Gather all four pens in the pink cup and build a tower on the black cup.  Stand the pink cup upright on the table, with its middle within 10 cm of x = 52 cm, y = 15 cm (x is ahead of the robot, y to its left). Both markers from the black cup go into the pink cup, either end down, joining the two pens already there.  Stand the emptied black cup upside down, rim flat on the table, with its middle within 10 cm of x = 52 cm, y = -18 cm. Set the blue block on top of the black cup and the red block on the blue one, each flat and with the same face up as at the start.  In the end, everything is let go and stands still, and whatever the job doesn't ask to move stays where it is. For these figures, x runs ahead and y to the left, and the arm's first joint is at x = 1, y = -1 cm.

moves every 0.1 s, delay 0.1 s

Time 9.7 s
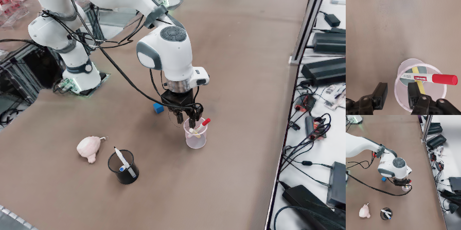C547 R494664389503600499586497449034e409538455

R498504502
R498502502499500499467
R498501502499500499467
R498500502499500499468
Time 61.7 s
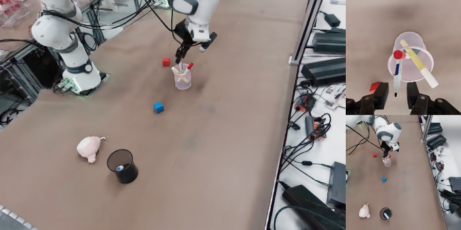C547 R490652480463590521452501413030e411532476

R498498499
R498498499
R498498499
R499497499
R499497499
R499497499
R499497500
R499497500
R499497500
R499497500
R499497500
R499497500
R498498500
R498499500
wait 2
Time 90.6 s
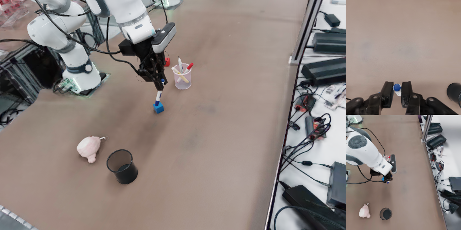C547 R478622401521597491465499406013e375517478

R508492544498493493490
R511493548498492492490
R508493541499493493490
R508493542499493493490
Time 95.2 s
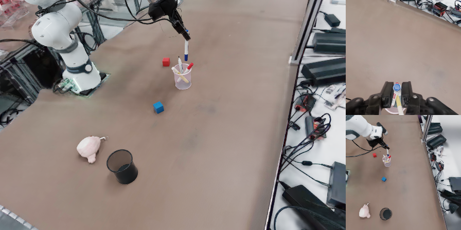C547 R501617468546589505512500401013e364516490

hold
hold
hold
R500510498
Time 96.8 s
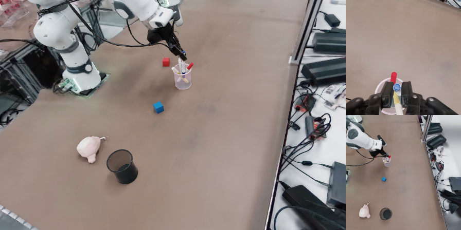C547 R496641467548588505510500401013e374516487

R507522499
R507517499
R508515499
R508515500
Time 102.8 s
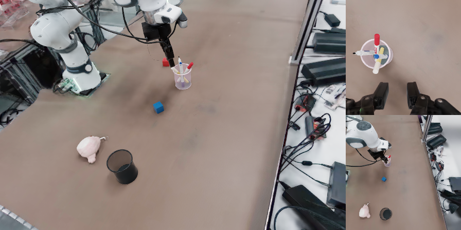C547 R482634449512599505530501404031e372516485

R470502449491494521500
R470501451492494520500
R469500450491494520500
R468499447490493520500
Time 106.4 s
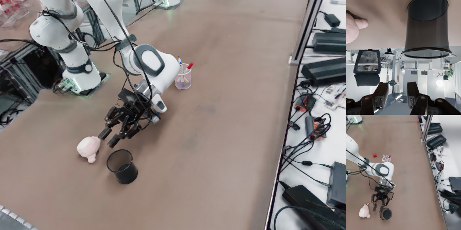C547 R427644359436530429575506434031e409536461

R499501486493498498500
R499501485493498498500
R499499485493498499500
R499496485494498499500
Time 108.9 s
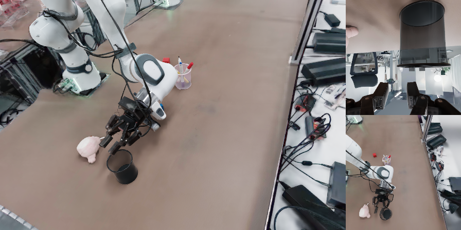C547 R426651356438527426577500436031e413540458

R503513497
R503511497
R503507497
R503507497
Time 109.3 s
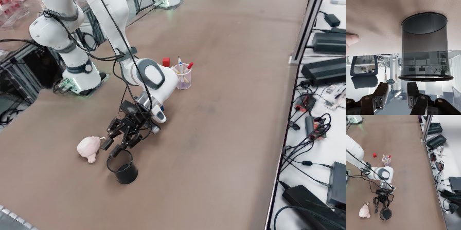C547 R425655357438526426577501436031e415542457

R503508497
R503509497
R503508497
R503505497
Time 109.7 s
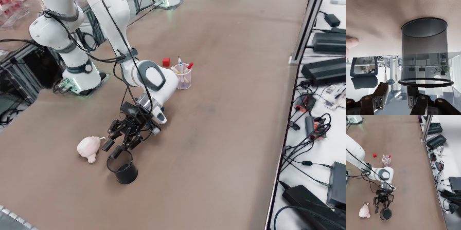C547 R426657357438526426577501436031e416543457

R503503497
R503501497
R503501497
R502501497
R502501498
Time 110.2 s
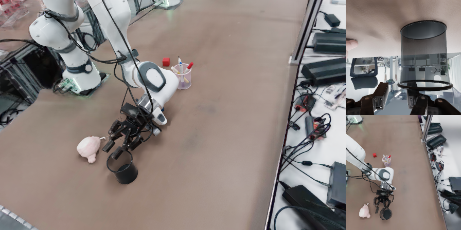C547 R426658356438526426577500436031e416544456

R501501498
R501501498
R501501498
R501501498
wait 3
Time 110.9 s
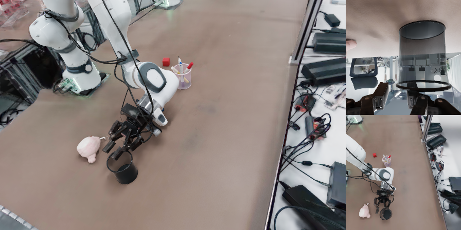C547 R426658356438526426577500436031e416544456

hold
hold
hold
hold
R500499501500500501470
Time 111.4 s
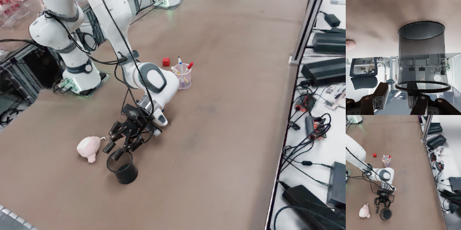C547 R426658356438526426577500436031e417545456

R500499501500500501470
R500499501500500501472
R499499501500500501484
hold
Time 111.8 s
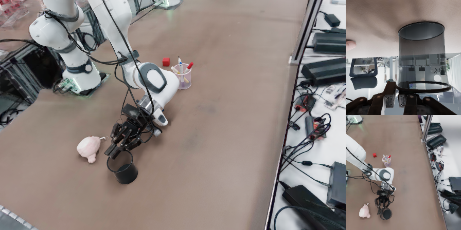C547 R426659356438526426577500436005e417545456

hold
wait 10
R499493500504500497497
R500486500507500495497
R501476502513499490497
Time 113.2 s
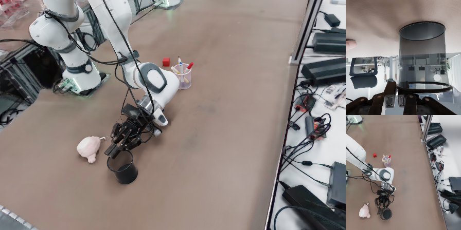C547 R426658356438526426577501436003e416544456

R502467505518499485497
R501464512522499481497
R500466520525499479497
R502473526525499479497
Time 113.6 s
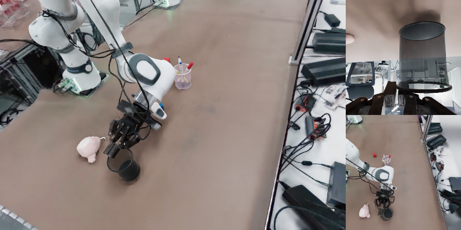C547 R428652353443542430578502437003e407536457

R504480530525498479497
R507487532524498479497
R509491531524497479498
R510493531524497480498
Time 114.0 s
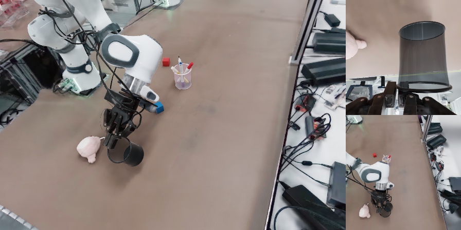C547 R429647358452564440579502439003e394527461

R512494530524497480498
R513494529523497480498
R515494528522497480498
R515493527522497480498
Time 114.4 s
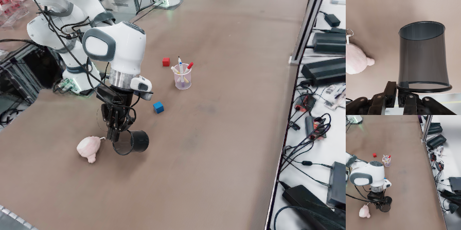C547 R431647365467586460581504441003e385523464

R515493526522498480498
R516492525522498479498
R517492523521498479498
R517492522520498480498
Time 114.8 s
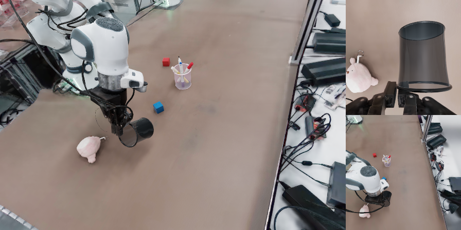C547 R434649372480596480582505444003e382521465

R517491521520498481498
R517491521521498482498
R518490519522498482498
R520491517522498482498
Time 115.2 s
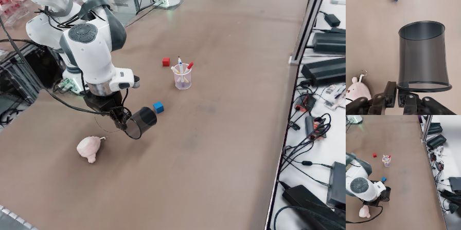C547 R436650379497600502585504447003e380521464

R521494514522499482498
R522498512523499482498
R523500511523499483498
R524501509523499483498
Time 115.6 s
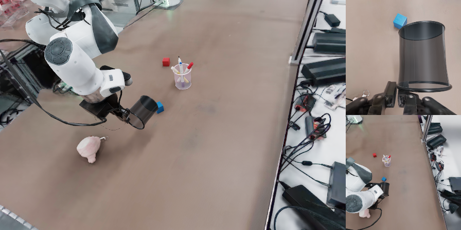C547 R439649388513595529587503450003e380523460

R525501508523499483498
R525501508523499483498
R525501508524499483498
R525501507524499483498
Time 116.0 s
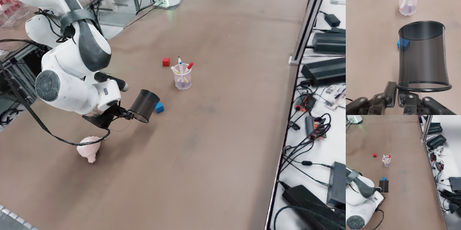C547 R442650395524582551588504453003e383528451

R525501507524500483498
R525501506523500483498
R524501505522500484498
R521499500516501487498
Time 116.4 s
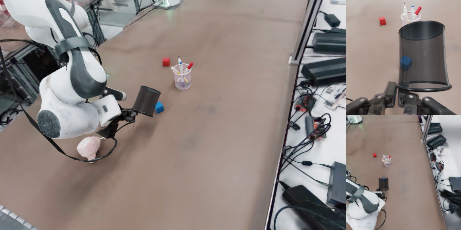C547 R445652401531563571590504456003e386536440

R520498498514501488498
R519496497512502489498
R519494498512502490498
R518495498511502490498
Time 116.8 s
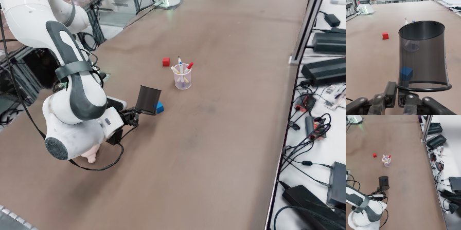C547 R447654404535549580591504458003e387543432

R518496498511502490498
R517497498511502490498e495525478
R516497495508503492498e494519483
R514496492505503494498
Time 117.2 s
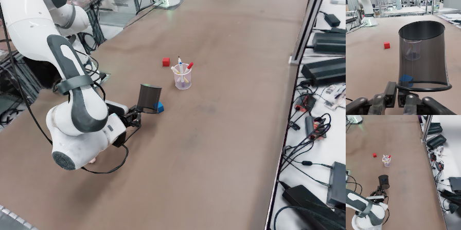C547 R449654406536538585592503460003e387549427

R512495491502504495498
R511493491501503496498
R511492492500503497498
R511493493500503497498
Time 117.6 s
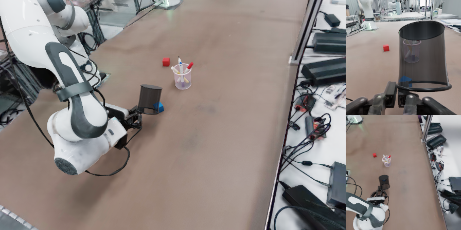C547 R449655406537534586592502460003e385551425

R511493493500503497498
R510494493501503497498
R510494493501503497498
R510494493501503497498
R510494493500503497498
R510495493500503497498
R509495493500503498498
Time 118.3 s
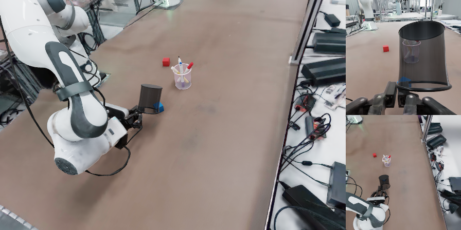C547 R450654406537534586592502460003e385551425

R508496494501503498498
R508496495501503498498
R508496495501503498498
R508496495501503498498
R508496495501503498498
R508496495501503498498
R506497496501502498498
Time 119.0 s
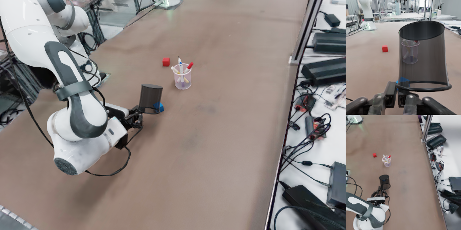C547 R451653405538534586591501459003e385551425

R504499497
R502500498
hold
hold
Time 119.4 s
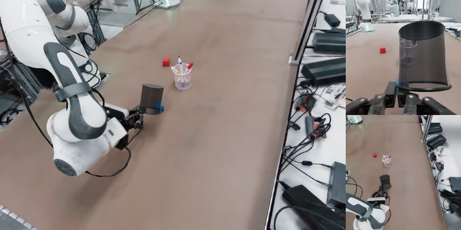C547 R452653404540533586591500458003e385552424

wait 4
R500509500
R500519500
R500532500
R500542499
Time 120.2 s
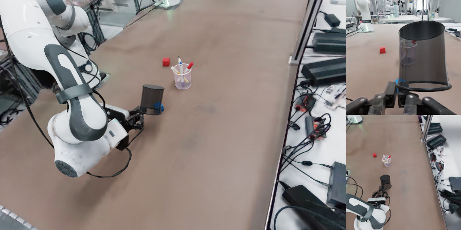C547 R452654404540532586591500458003e386554423

R500549498
R500550498
R500538497e497520488
R500534497497500500498e495518489
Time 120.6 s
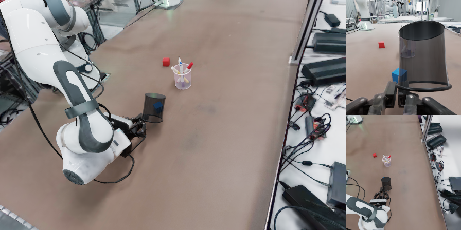C547 R452666405541531586590501457003e387560419

R500529497497499500498
R497526497496498501498
R495524498496497501498
R494523499496497501498
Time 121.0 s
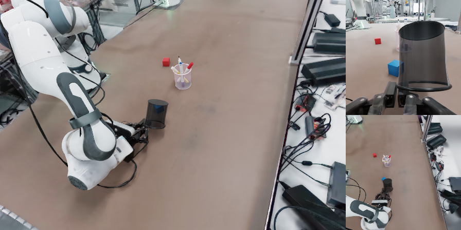C547 R453674404543530585589501455003e386566417

R494521500496496501498e492509494
R494519501496496501498e491508494
R495518500496497501498
R494515499496497502498
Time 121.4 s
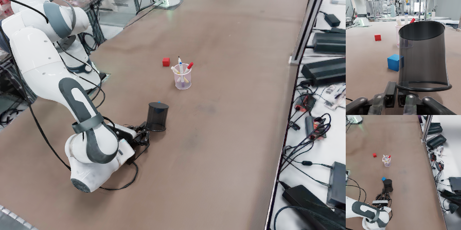C547 R453678404543530585589500455003e385569415

R494515500496497502498
R494516501496497502498
R495514501497496502498e492505496
R495513501497496502498e492504496
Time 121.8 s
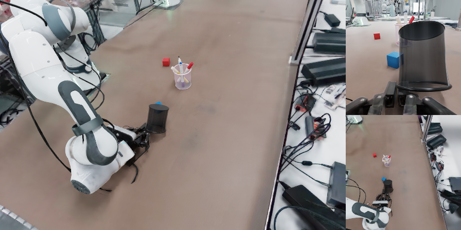C547 R453680404543530585589500455003e384570414

R495512501497497502498
R496512501497498503498
R495513501497498504498
R495513501497498504498
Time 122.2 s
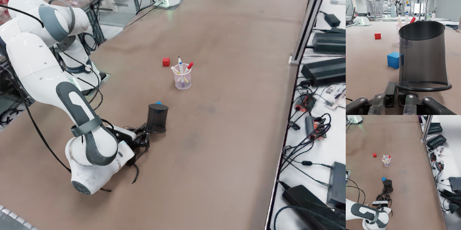C547 R453680404543529585589498455003e383571413

R495513502497497504498
R495513502497497504498
R495513502497497504498
R495513502497498504498
R495513502497498504498
R496512501497498504498
R496512501498499504498
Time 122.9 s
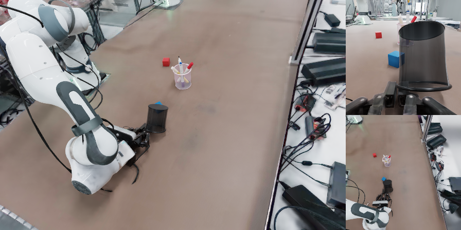C547 R453680404542530586590498456003e382571413

R496511501498499504498
R496511501498499504498
R496511501498499504522
R496511501498499504522
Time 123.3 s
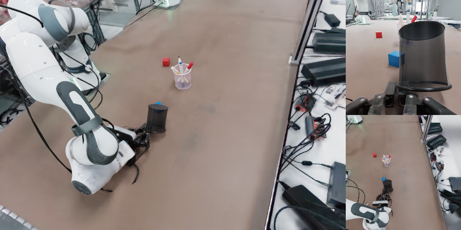C547 R453680404542530586590498457003e382571413

R496511501498499504521
R496511501498499504511
R497511501498499503500
R497511501498500503500
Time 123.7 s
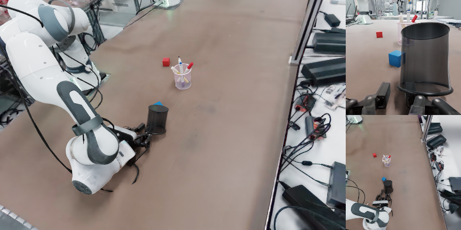C547 R452680404541531586590499457025e382571413

R497511501498500503500
R497510501498500503500
R497510501498500503500
R497510501498500503500
R497510501498500503500
R497510501498500503500
R495509497497500504500
R492509492495500504500
R489508486492500506500
R487506482490499507500
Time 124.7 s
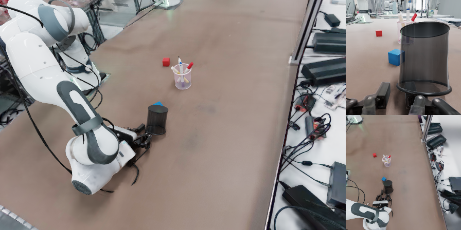C547 R452681403541532585590499457025e382571413

R500500500500500500500
R500500500
R501498505
R501498504
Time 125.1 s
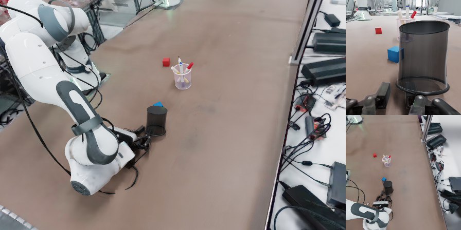C547 R452682402541534585590499457025e382571413

R501498503
R501498504
R499498499499500501500
R497498495497499502500
R495498491494499503500
R493498486492499505500
R490498483490499507500
R486497480488499508500e496477508
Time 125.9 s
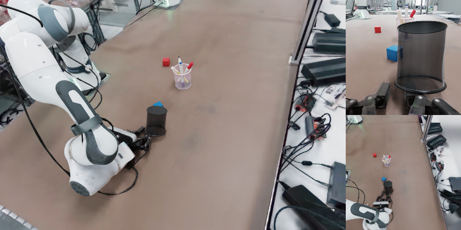C547 R452682400541536584590498456025e382571413

R484497478486498508500e496474509
R483496476485498508500
R482495475485499508500
R482495475486499508500
